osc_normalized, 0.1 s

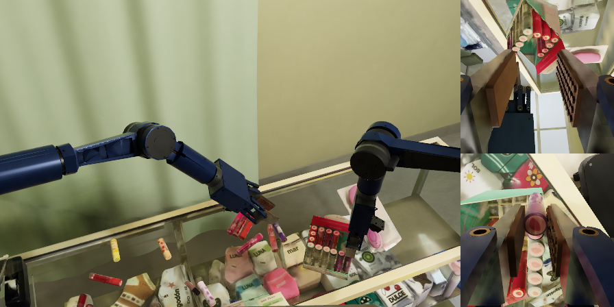R 488 -251 115, -2 1 -100, -94 34 2, 16. L 515 -56 217, 13 -65 -74, 99 14 6, 29. Camera -120 30 936, 76 0 -65, -1 -100 -2

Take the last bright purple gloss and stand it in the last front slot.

[-0.001, 0.001, -0.004, 0.000, 0.000, 0.000, 0.75, 0.000, 0.000, 0.000, 0.000, 0.000, 0.000, 0.20]
